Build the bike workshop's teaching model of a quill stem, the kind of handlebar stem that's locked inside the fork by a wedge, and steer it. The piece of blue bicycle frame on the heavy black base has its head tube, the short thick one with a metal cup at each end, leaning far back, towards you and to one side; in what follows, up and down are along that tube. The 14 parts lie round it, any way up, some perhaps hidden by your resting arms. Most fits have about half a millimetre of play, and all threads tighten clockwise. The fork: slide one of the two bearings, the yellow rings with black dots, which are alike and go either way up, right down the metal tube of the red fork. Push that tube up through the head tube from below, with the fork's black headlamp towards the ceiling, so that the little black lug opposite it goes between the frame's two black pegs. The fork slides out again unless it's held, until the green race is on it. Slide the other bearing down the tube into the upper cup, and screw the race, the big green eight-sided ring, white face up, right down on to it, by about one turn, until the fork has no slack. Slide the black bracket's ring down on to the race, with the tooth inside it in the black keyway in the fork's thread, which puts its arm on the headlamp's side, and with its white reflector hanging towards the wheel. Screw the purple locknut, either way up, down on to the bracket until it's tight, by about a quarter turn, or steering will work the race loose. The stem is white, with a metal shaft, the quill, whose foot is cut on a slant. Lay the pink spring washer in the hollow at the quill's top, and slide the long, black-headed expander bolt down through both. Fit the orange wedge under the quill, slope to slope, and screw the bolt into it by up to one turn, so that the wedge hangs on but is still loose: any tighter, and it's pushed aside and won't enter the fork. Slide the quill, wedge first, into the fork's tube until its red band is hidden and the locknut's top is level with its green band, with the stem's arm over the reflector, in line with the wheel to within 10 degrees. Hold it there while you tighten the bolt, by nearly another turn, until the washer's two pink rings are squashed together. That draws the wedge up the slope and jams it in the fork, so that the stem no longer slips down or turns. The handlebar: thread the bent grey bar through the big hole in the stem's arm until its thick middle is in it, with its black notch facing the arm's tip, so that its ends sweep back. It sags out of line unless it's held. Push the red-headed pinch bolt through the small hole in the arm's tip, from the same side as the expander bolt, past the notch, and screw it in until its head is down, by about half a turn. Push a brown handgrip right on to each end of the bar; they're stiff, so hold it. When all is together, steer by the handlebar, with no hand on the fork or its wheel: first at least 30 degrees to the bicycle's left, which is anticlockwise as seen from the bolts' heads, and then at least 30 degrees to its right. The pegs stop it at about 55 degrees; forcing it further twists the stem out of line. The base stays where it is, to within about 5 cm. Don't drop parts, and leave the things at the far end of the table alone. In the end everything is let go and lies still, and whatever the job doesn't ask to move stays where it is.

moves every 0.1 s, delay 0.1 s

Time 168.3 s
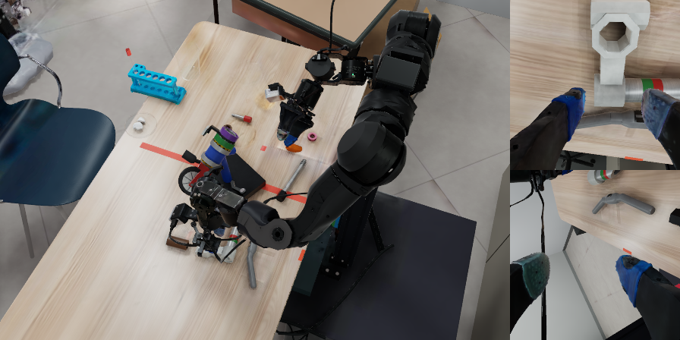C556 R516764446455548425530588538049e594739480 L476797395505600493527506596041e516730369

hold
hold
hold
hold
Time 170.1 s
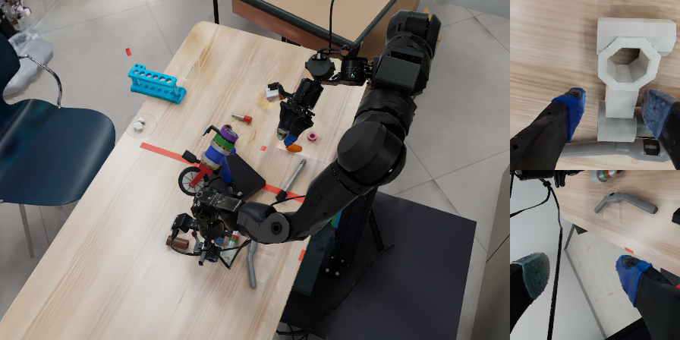C556 R516763446455548424530588538049e594739479 L476806394504600491526507596041e516731373

L501505502
L501502503
L501501503500501501460
L501500504500501501460
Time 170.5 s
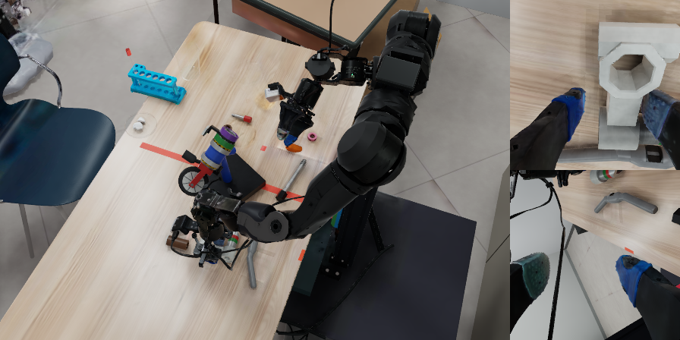C556 R516763446455548424530588538049e594739479 L476807393504600491526508596034e515732374

L501500503500501500474
L501501502500501499481
L501501502500501500481
L502501501500501500481
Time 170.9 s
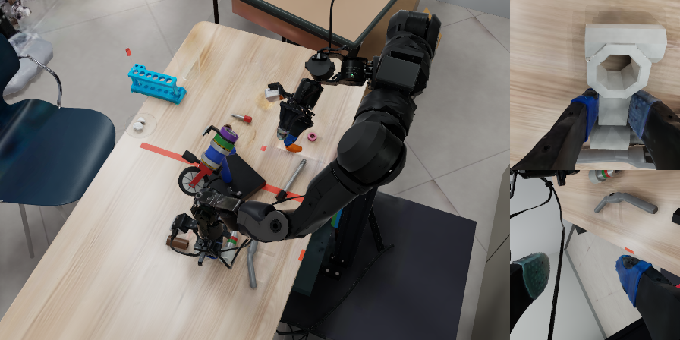C556 R516763446455548424530588538049e594739479 L475807394503600491526508596020e515732374

hold
hold
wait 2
R502508492500502499495 L501485501501500500490
R505515484500504498495 L502469501502500501490
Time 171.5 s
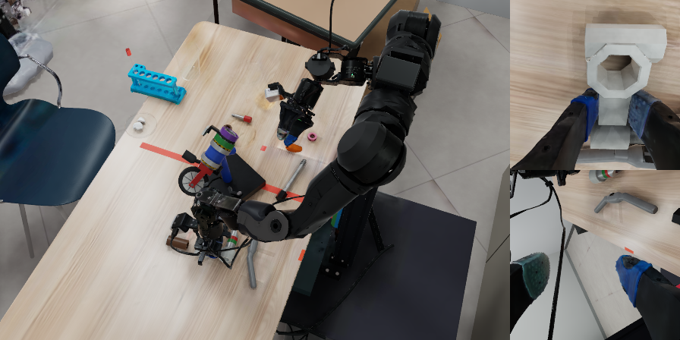C556 R516764446454548426530587538047e594740478 L476806395503600491528507596020e517731371

R506511486499502497500 L501470508510502508490
R503503493e500506480 L503478516518503515490
Re497506479 L512483518521504516490
R498498499 L514483518522504516490
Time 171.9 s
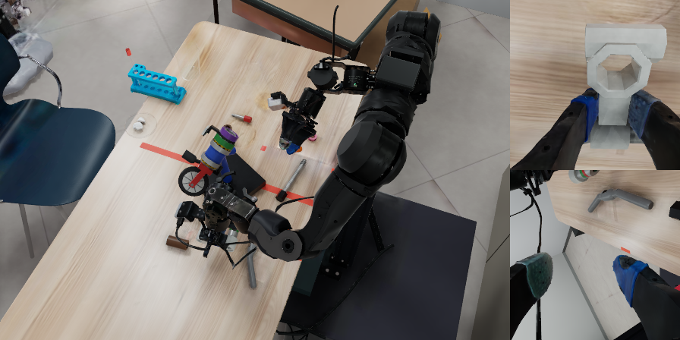C556 R517767442454549426533587537044e595741473 L479796400488598513531492595020e524730360

L512483519523504516490
L513483518523505516490
Re499503488 L513483517522504517490
Re498503487 L513483517522504516490
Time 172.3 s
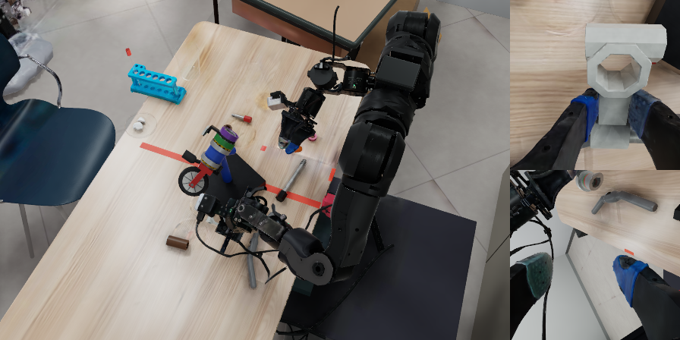C556 R517767442454549426533587537044e594741470 L483791408469586541539472587020e536729351

R499498499 L514483518522504516490
L513483517522504516490
L513484518522504516490
L512484518523503516490
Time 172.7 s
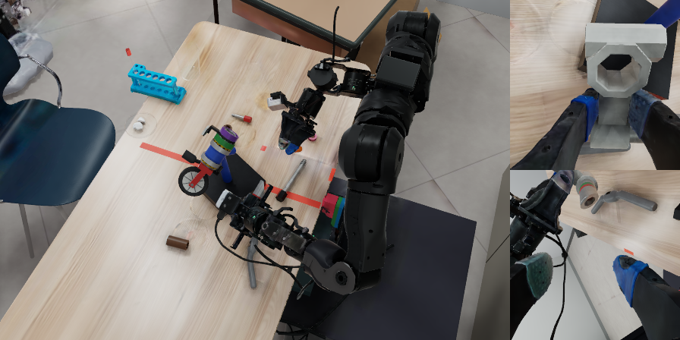C556 R517767442454549426533587537044e594742468 L489782417454553571556455570020e547729348

L512485517523503515490
L513485517522504515490
L513486518522503515490
L512485518523503516490
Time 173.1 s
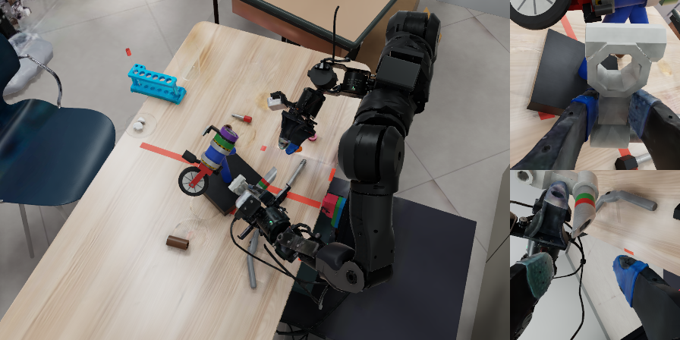C556 R517767442454549426533587537044e594742468 L494776423450521584569451553020e551732351

L511484519523503516490
L508483518523503516490
L503490511514502509490e487510516
L497498503504500502490e490502504
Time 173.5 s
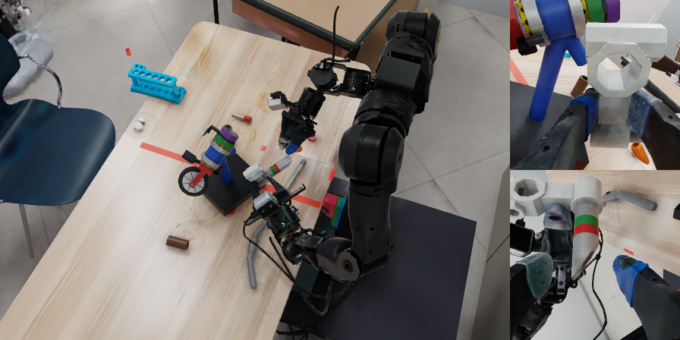C556 R517767442454549426533587537044e594742468 L500770431454483587582453534020e551738360

L495498499
L495497498
L495497499
L495498499
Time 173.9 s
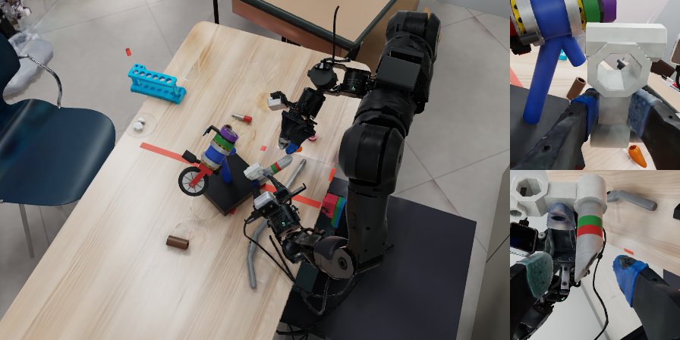C556 R517767442454549426533587537044e594742468 L500771431454482587582453533020e550739361

L497498499
hold
hold
hold
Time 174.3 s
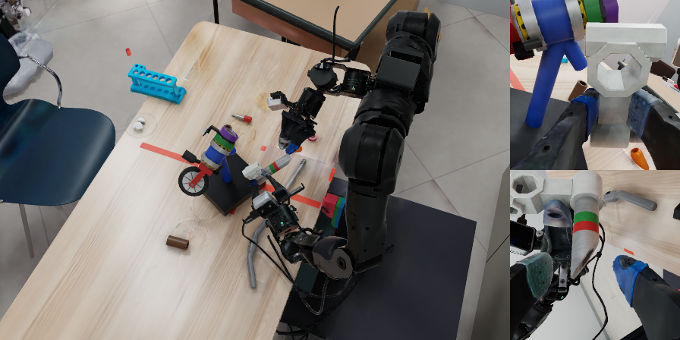C556 R517767442454549426533587537044e594742467 L500770431454481587582454533020e549739361

hold
R497504494500501500500
R495507489500502500500
R495507486499502499500
R498506491
R497505493
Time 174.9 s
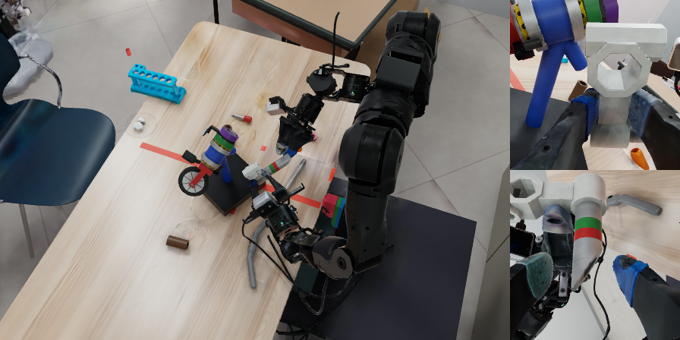C556 R516769438452548427533587536044e593743465 L499770431454481587582454533020e549739361

R496506494
R496505493
R496505494
R496503495
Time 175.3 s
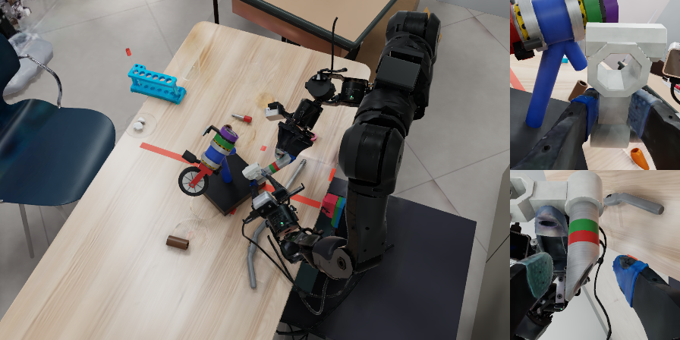C556 R515771436453549427535587536044e593743464 L499770431454481587582454533020e549739361

R496503496
R495503496
R496503496
R498501497
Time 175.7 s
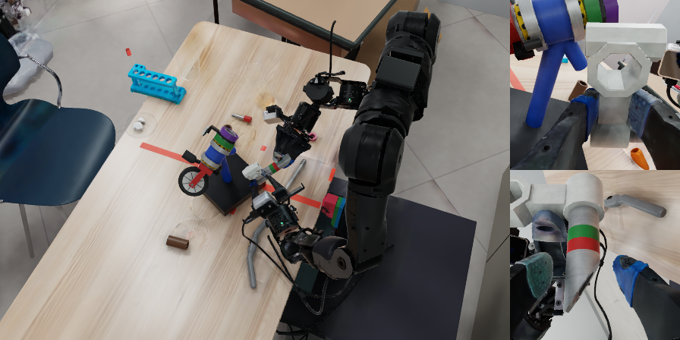C556 R514772435453549427535587536044e592743463 L499770431454481587582454533020e549739361

R498501499501500500460
R498501500501500500460
R498500500500500501471
R498500500500501501477
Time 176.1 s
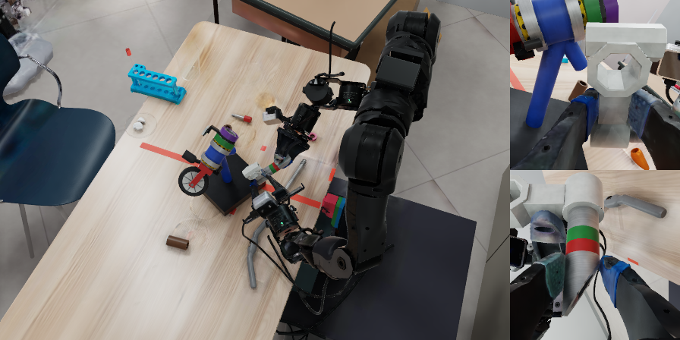C556 R514772434453549427535587536024e592743463 L499770431454481587582454533020e549739361

R499500500500501500477
R499500500500501500477
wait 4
L500500501500500500514
L500500501500500500514
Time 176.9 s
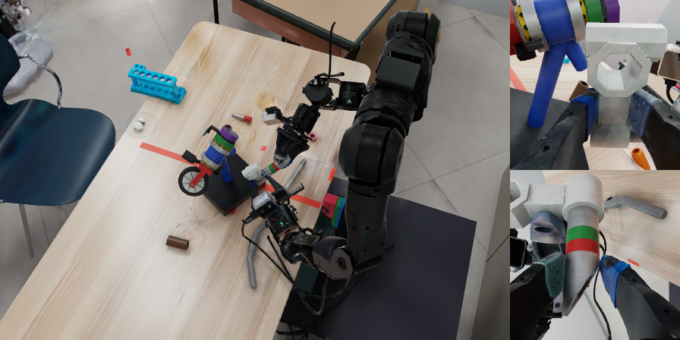C556 R513772434452549427534587536024e592743463 L499770431454481587582454534021e549739361

L501501500500500500511
R502499499
hold
hold
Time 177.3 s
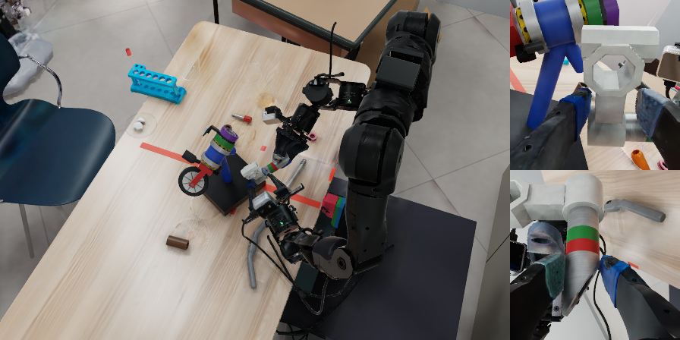C556 R513772435452550428535586536024e592743463 L499770431454481586582454534033e549739361

hold
L505502491
L508504485
L507505486
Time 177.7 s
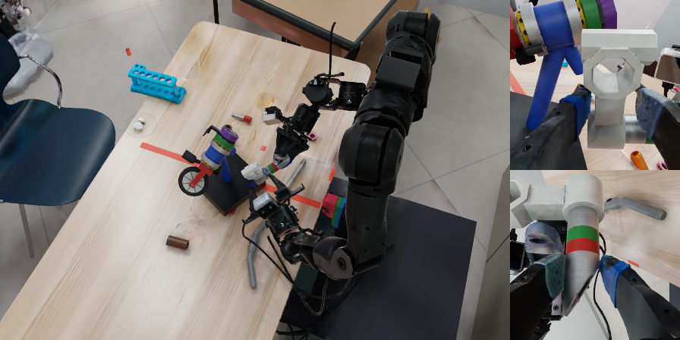C556 R513772435452549427535587536024e592743463 L500769429454479586583454533033e549738360

L506505487e493493489
L506503488e491493489
L506504489
L502501492
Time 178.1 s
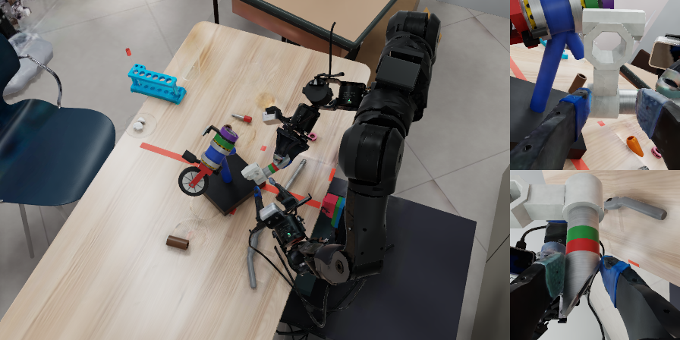C556 R513772434452549427535587536024e592743463 L503771424454480587582454533033e548736357

L503503492
L503503492
L504503492e493495493
L504503492e491494493
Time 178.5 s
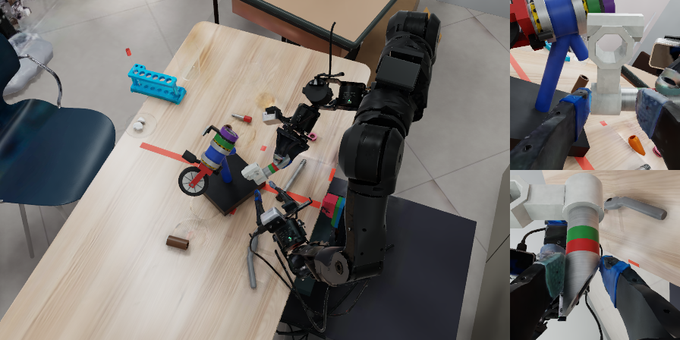C556 R513772434452549427535587536024e592743463 L505772421453480586582453534033e547736356

L502502495
L498500497
hold
L498500499
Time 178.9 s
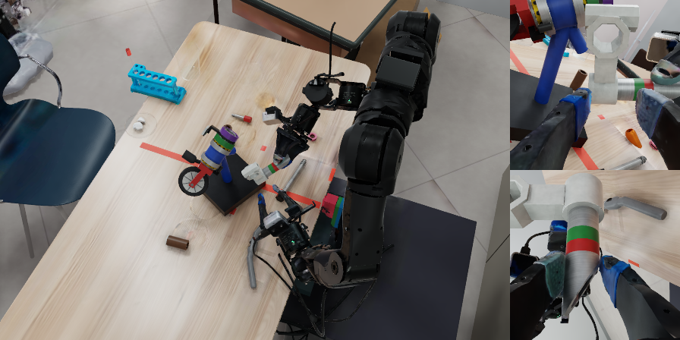C556 R513772434452549427535587536024e592743463 L506772421454481587582453533033e546735354

L498500499
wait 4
R506508520512502503490 L504499501497505511500
R512516540523505507490 L508498501493510522500
R516521551528507508490 L505499499492511525500
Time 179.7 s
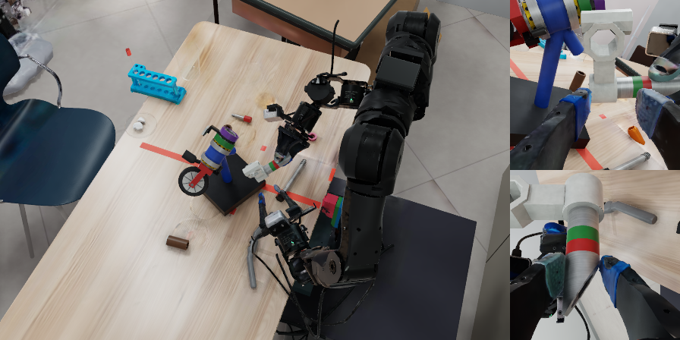C556 R515775442447558437532582548024e596742464 L507772421464478591591469529033e544735355

R516520549528506508490 L503498497493512525500
R516519549528506508490 L502497495493512525507
R516518549527506508490 L501496494493512524507
R517519549527506507490 L500496493492513524505
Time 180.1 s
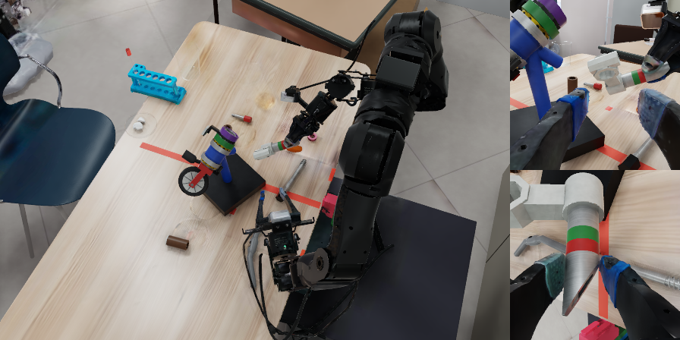C556 R521783462435569468528560575024e606737467 L509770419488479597599506513039e537733355

R517519550527507507490 L499495492493513524500
R518520550527507507490 L497495491494513524500
R519521549527506507490 L498495491493514524500
R519521549527506507490 L496495492493514524500
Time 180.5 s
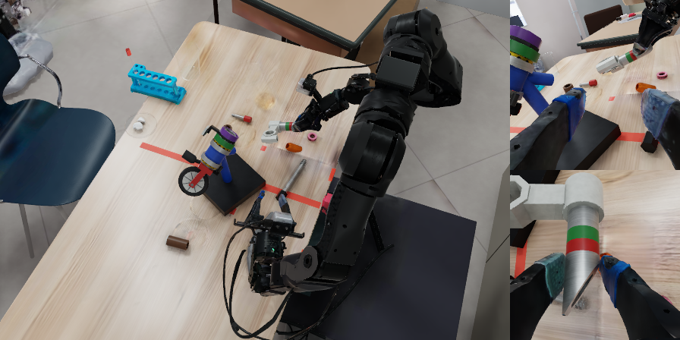C556 R526790482425566502529531590024e612733467 L509769415514490599591540491040e531729353

R519521549527507506490 L496494493494515524500
R519521549526507506490 L496494495496517524500
R518521549526507507490 L495494495496518525500
R511525533517504505490 L495496499498510515500
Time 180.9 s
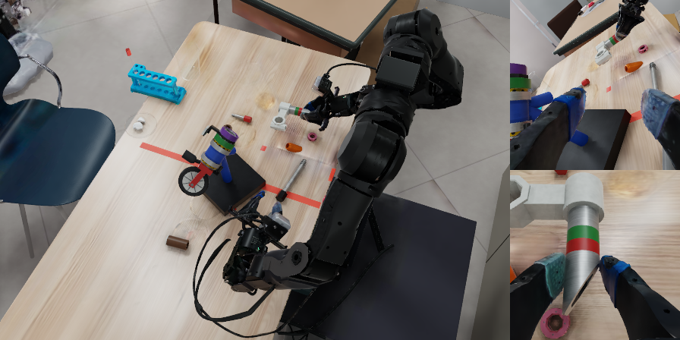C556 R533798502420550532536498593024e610734467 L508768412538507592567567467040e525725352

R506531515508502501490 L497497501500502504500
R502520503 L502500501
R500507499 L502501501
L502501500
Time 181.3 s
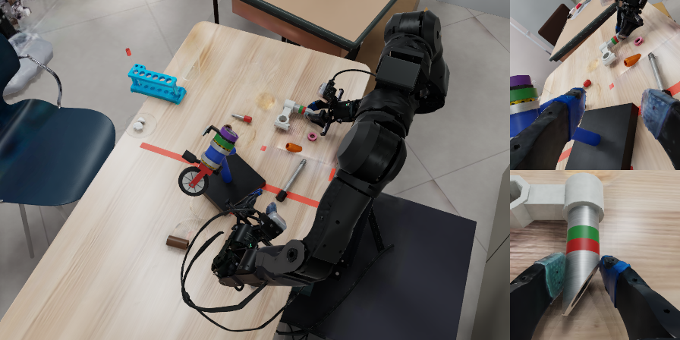C556 R536806507421548537538492592024e605738468 L506767412539509592563570466041e523723352

R497498500 L502501500
R498499500 L502501501
R499499499
hold
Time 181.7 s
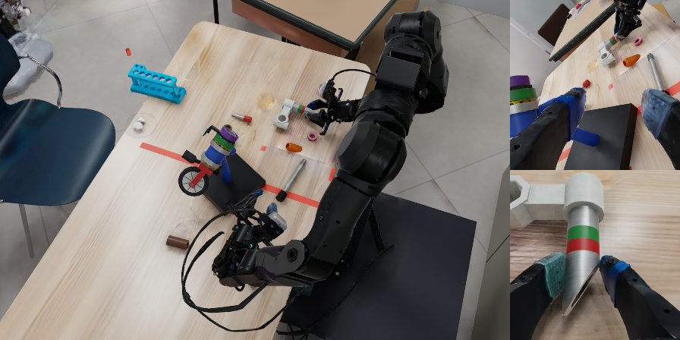C556 R535805507420547537538492592024e604738468 L507767412539509592563570466041e523723352

hold
R501503499
R501505499
R500506500
R498505500
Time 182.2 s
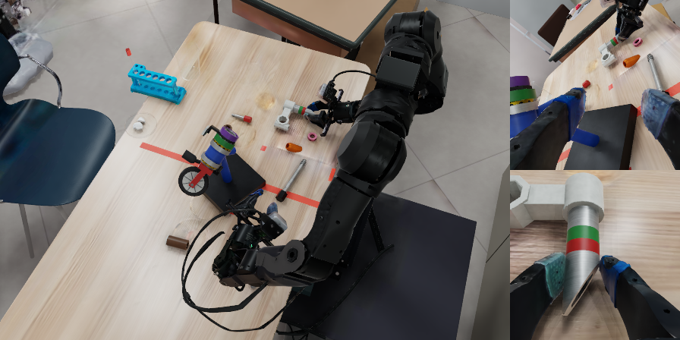C556 R536807507420547537538491592024e603738468 L507767412539509592563570466041e523723352

R498504500
R499505499
R501505499
R500500500500500500490
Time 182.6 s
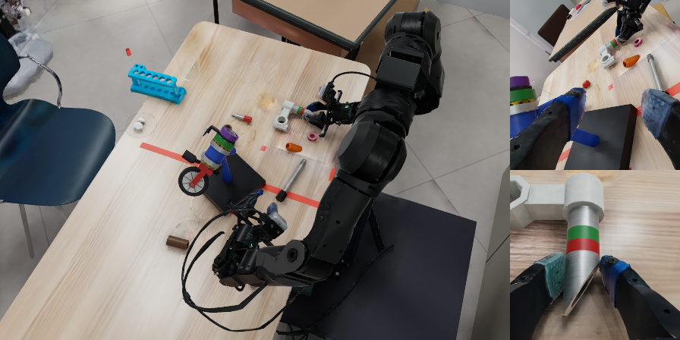C556 R535807507419545538538492592024e602739469 L507767412539509592563570466041e523723352

hold
hold
hold
R500501500500500500520
R500501501500500500520
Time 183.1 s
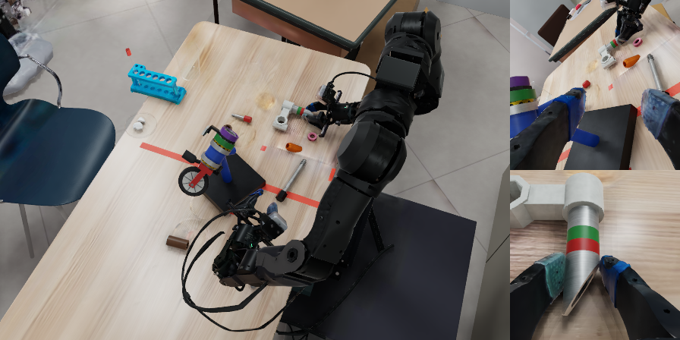C556 R535807507419545537538492592027e602739469 L507767412539509592563570466041e523723352

R500501500500500500515
hold
hold
hold
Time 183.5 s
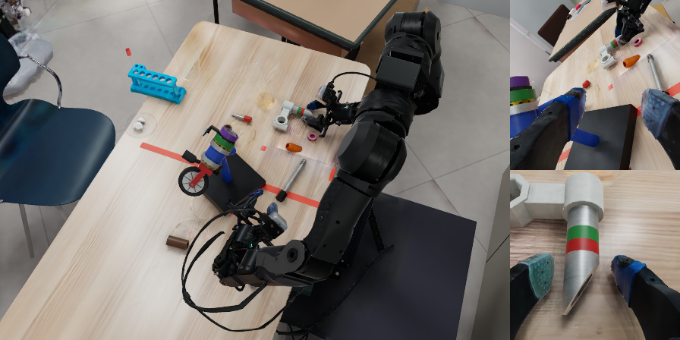C556 R535807507419546538538492592042e602739469 L507767412539509592563570466041e523723352

hold
R506492497
R512483494
R512478484500495497500
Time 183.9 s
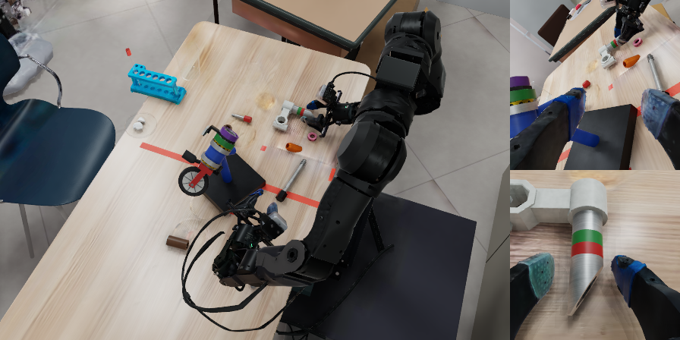C556 R536805505419545537537493592042e605737468 L507767412539509592563570466041e523723352

R508475477501490496500
R494479467502482494500
R486488460502477491500
R482492457502474491500
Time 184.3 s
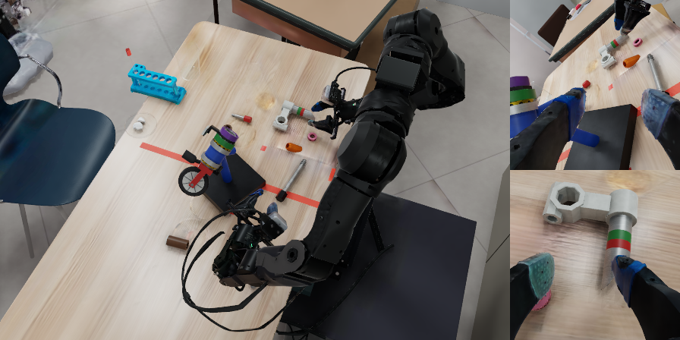C556 R537798495418552523520488597042e613732468 L507767412539509592563570466041e523723352

R482493456502474491500
R485497458502474490494
R484497459502474491494
R485498462503474491495
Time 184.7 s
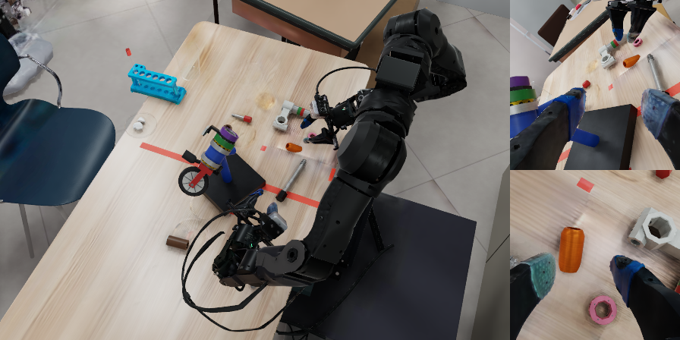C556 R531797477423564494481486597038e613731474 L507767412539509592563570466041e523723352

R485498461503474491500e483509509
R486499463503475490500e479511507
R486499464502476491500
R486500464502475491500
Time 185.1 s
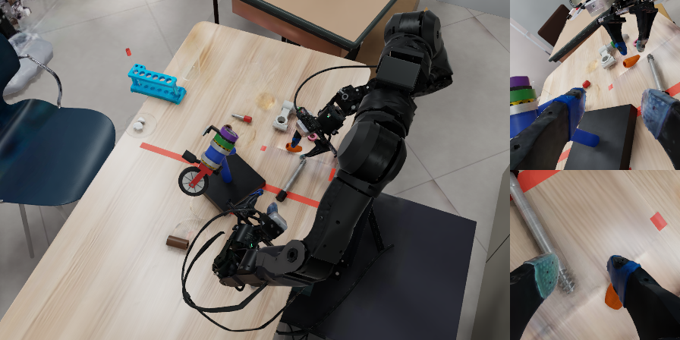C556 R526798460443576468441489580036e603735479 L507767412539509592563570466041e523723352

R487501465503474490500
R489502468503474489500e456510510
R490503470503474488500e449505513
R494503485503484493500
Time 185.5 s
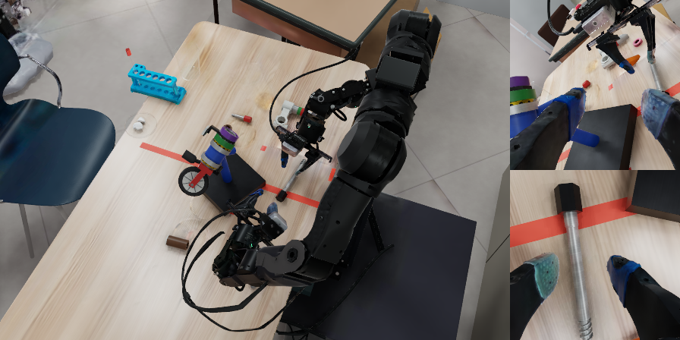C556 R522799446472585455415499552036e590739482 L507767412539509592563570466041e523723352

R496501497501495499500
R503503502
R503502502
R502501501
